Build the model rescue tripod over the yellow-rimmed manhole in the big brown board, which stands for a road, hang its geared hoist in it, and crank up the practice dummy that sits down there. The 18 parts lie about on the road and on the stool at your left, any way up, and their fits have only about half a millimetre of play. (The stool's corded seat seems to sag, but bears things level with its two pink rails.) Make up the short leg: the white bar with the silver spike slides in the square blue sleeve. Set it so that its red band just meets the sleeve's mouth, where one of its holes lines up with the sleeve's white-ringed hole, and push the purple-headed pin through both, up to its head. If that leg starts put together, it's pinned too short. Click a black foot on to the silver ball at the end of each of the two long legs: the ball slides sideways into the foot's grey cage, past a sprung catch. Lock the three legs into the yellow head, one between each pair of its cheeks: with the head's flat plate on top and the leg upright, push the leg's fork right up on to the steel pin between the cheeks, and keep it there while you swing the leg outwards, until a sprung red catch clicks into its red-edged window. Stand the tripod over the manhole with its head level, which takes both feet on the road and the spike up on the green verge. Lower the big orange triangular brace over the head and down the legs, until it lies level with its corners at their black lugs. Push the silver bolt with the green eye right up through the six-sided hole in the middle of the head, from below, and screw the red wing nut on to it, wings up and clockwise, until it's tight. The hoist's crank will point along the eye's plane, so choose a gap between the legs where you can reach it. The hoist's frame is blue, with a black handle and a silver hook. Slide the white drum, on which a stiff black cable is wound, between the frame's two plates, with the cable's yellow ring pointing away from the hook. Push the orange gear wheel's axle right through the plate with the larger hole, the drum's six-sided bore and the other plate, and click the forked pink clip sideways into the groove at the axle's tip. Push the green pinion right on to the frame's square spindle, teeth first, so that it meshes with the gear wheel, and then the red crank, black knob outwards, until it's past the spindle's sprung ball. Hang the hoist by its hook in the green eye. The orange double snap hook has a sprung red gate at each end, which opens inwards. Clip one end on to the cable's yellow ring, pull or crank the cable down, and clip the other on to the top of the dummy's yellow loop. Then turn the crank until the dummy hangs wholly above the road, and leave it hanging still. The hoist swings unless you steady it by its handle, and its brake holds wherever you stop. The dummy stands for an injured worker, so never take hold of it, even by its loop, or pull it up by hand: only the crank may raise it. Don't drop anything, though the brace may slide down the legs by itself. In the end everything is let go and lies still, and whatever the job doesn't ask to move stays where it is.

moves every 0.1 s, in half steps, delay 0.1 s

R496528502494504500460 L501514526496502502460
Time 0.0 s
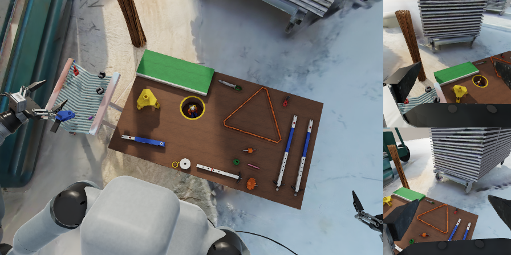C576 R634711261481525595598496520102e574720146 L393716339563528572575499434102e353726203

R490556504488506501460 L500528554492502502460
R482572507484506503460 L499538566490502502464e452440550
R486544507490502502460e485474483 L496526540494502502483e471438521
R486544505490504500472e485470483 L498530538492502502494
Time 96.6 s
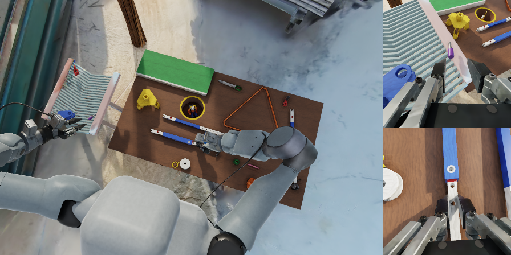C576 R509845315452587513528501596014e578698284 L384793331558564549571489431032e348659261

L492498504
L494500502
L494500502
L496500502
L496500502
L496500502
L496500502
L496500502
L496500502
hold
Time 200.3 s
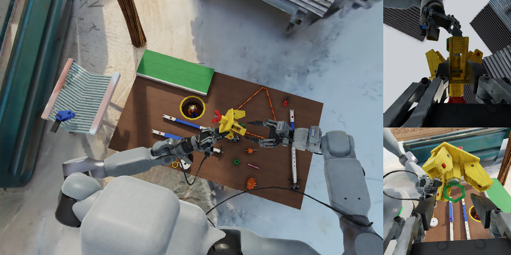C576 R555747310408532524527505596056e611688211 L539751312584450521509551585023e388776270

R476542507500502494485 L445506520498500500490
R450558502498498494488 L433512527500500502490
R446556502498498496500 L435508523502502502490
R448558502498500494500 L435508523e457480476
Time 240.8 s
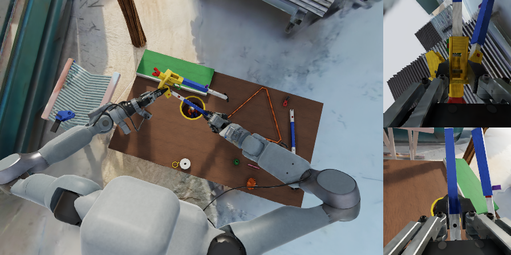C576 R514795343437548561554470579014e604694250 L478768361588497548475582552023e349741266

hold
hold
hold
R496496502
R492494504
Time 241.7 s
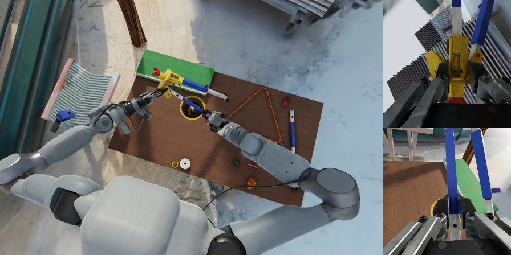C576 R512794344437548561553470579014e604693251 L478768361588497548475582552023e349741266

R490494502
R490494504
R492494504
R492494504
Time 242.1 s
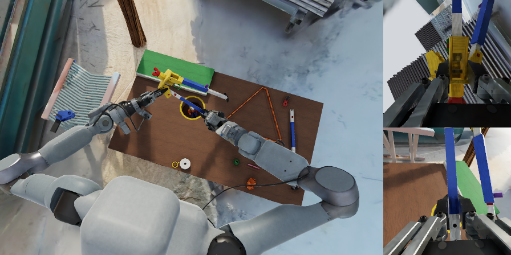C576 R510793345437548561553470579014e603693252 L478768361588497548475582552023e349741266

R490494504
R492494502
R492494502
R490494504
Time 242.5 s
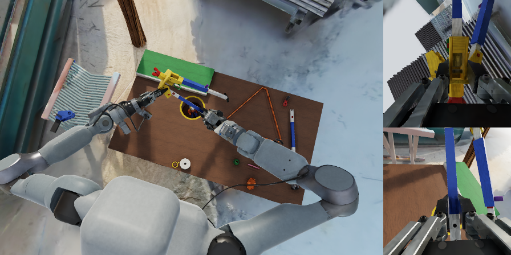C576 R509792346437548561554470579014e603693253 L478768361588497548475582552023e349741266

R492494502
R492494502
R490494504
R492494504
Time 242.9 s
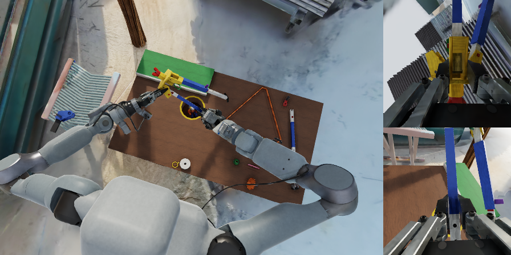C576 R507791346437548561554470579014e602692254 L478768361588497548475582552023e349741266

R492494504
R488492505
R490492504
R494492502
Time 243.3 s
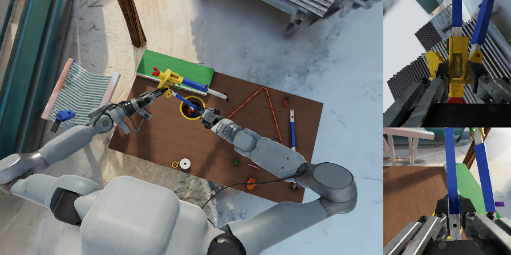C576 R506790347437548561554470579014e602692255 L478768361588497548475582552023e349741266

R496494502
R496496502
R496496502
R500500500
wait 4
R489504486496510506490
R479508473495520512490
R470508465491522516490
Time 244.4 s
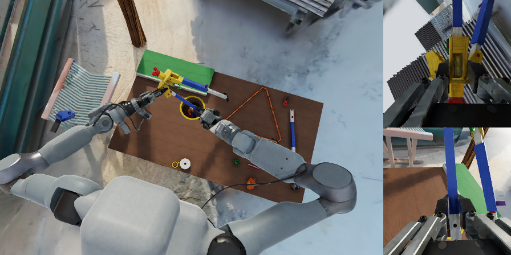C576 R504791345440547565560473575014e602694255 L478768361588497548475582552023e349741266

R468508465491522516490
R477504479496514510490
R479502481496510508490
R477500483496512508490
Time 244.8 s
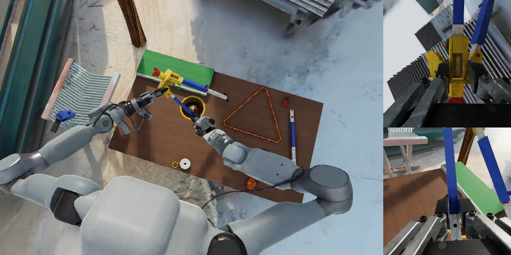C576 R501793340444545570570481568014e602699254 L478768361588497548475582552023e349741266

R477500483494512510490
R481500487496508508490
R483500489498506506490e489498521
R484498491498506506490e487494527
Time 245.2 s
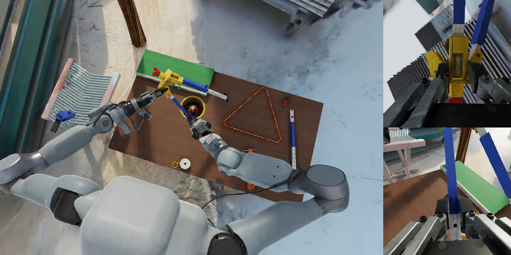C576 R497794337448544573577487563014e601702256 L478768361588497548475582552023e349741266

R488498491498504504490
R488498491498504504490
R486500491498506504490
R486500491498506504490e487496523
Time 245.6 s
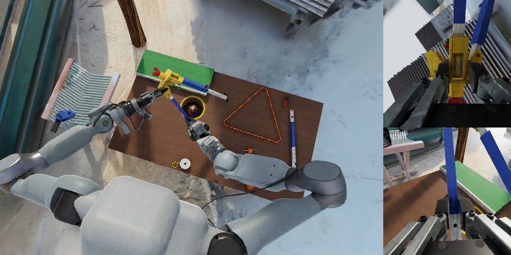C576 R496794336450543575579489560014e600702259 L478768361588497548475582552023e349741266

R490498494e489490519
R494498496
R496496498
R496496498
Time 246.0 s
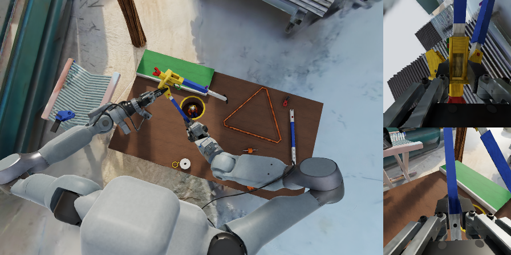C576 R495794336450543575580490559014e599701261 L478768361588497548475582552023e349741266

R494496498
R494498498
R496498498
R496498498
R500498500
R504500502500496498490
R508500500
R510502500
R510504498e496486506
R510506498500498498490e494484508
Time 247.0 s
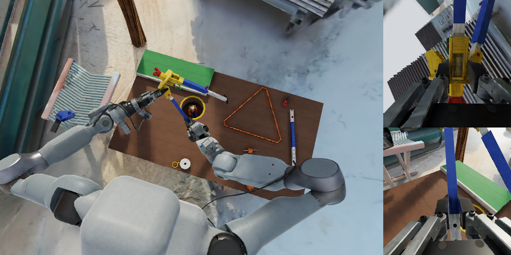C576 R496794335449543574579490561014e599700261 L478768361588497547475582552023e349741266

R510506500
R508506500
R506506500
R506506500
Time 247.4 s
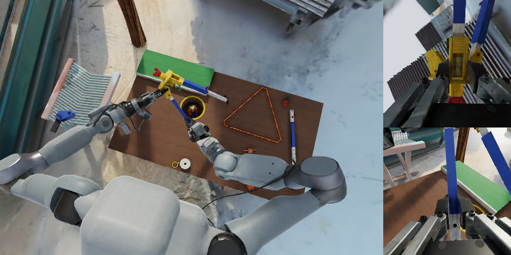C576 R496794335448543574578489561014e599698261 L478768361588497547475582552023e349741266

R506506500
R506506500
R506506500
R506506500
R506506500500502498516
R506506500500502498516
R504506498500500500514
R500502498500500500505
hold
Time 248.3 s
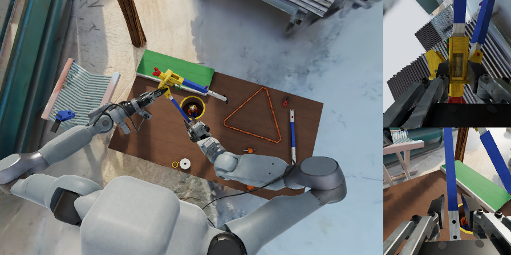C576 R497794335449543574579488561028e599698261 L478768361588497548475582552023e349741266

hold
hold
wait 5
R519490479498500500505
R538480458498502500505
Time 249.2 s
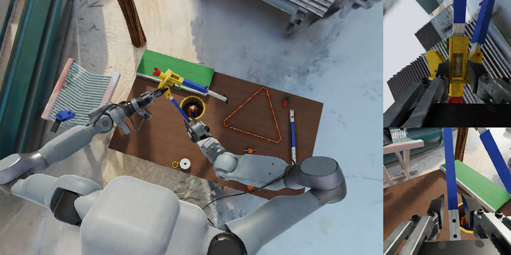C576 R499793333450544574579489560031e601697257 L478768361588497548475582552023e349741266

R544476450
R550496464494504500500
R563514481492508498500
R572524493492512498500
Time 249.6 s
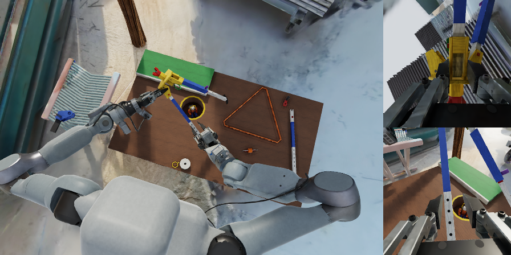C576 R509792327452546574581490558033e605694247 L478768361588497548475582552023e349741266

R572526493490512498500e519500443
R576528495490510498500e519500441
R576524497492512498500
R578526496492512496500
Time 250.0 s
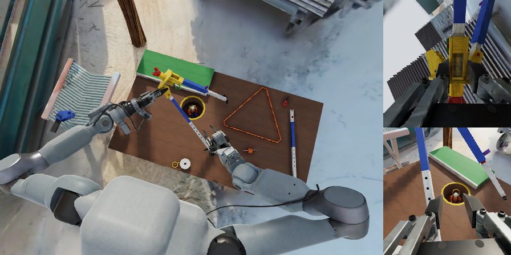C576 R524798325459553574586494551033e609693236 L478768361588497548475582552023e349741266

R576528493490510496500
R578526495490512496500
R578526496492512498500
R574526495492512498500
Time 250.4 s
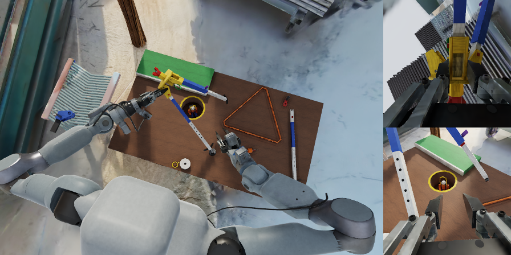C576 R536803323464557573589497546033e610692228 L478768361588497548475582552023e349741266

R578528495492512496500e506506454
R576526495492510498500e506506454
R578524496492512498500
R578524496490512496500
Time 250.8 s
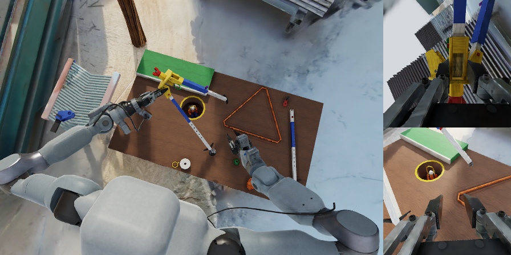C576 R552809321471563572592499538033e611693220 L478768361588497548475582552023e349741266

R576524493490512496500
R578526495492512498500
R578526493492512498500
R580528492490512496500
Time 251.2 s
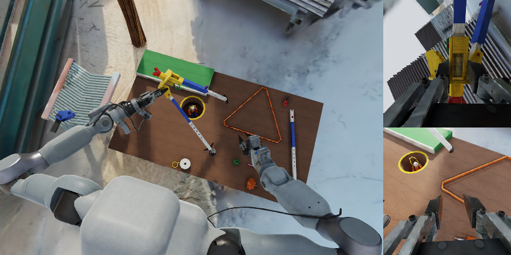C576 R564813320476568570595500532033e611693216 L478768361588497548475582552023e349741266

R578526493490512496500
R578524495492510498500e501506482
R580526492492510498500e499508484
R582526494490512496500
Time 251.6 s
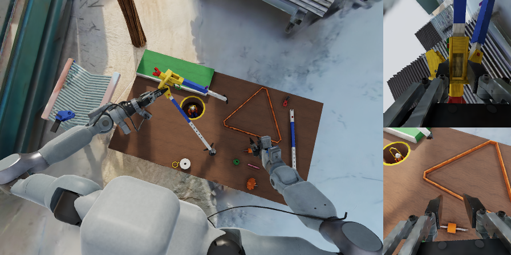C576 R578818318482573566597501525033e611693213 L478768361588497548475582552023e349741266

R578526493490512496500
R576524495492512498500
R578524495492512498500
R578524493490510496500
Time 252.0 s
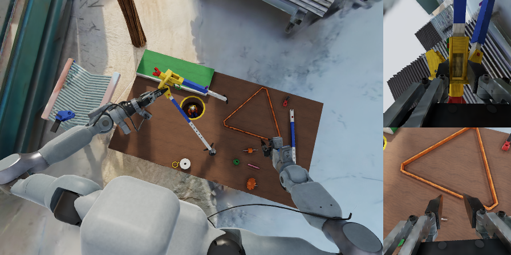C576 R594824316489578562599502516033e611694214 L478768361588497548475582552023e349741266

R578524493490510496500
R578524495492512496500
R578526493492512496500
R576526493490510498500
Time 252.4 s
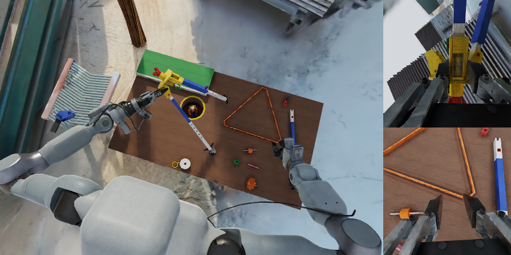C576 R608829314494582557600502508033e611694217 L478768361588497548475582552023e349741266

R578526493490510498500
R580524494492510496500e501512518
R580524492490512496500e499514518
R578524493490512496500
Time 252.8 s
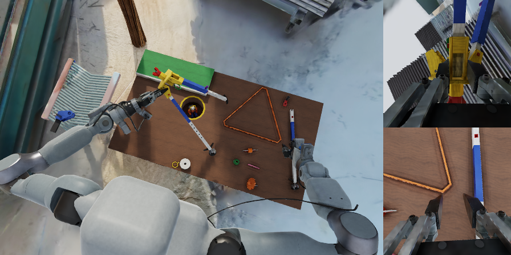C576 R622834312499586551600501500033e611696221 L478768361588497548475582552023e349741266

R578522496492510496500
R550514496496506498500
R524504499
R504500502 L526488509500502504490
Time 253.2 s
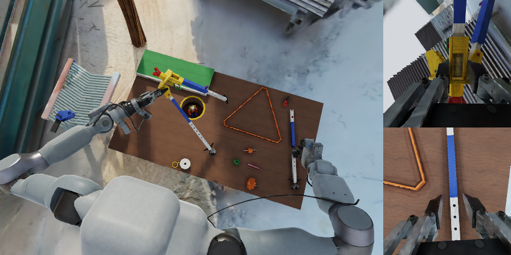C576 R630837311501587549600500496033e611697224 L478768361588497548475582552023e350741267

R502498502 L553478520498504510490
R502498502 L555470516500504508490
R502498502 L553470516500504508490
R502498502 L555480518498506510490
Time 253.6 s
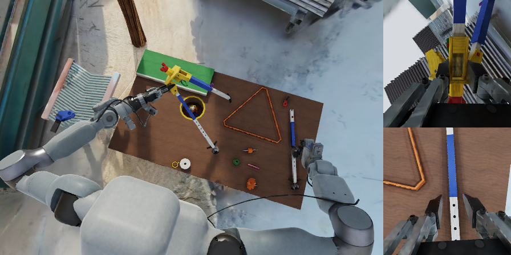C576 R630837311501587549600501496033e611697224 L487765365589504546470581551023e353745271

R502498502 L553474518500506510490
L531482511500502506490
L524488507500502504490
L526492507498502504490
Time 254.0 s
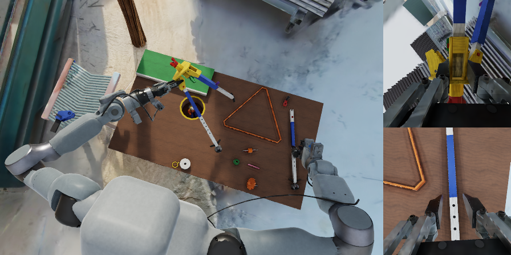C576 R630836311501587549600500496033e611697224 L496761367590509543467579552023e358748277

L525488511500502504490
L518492509
L516496507500502504490
L512500507
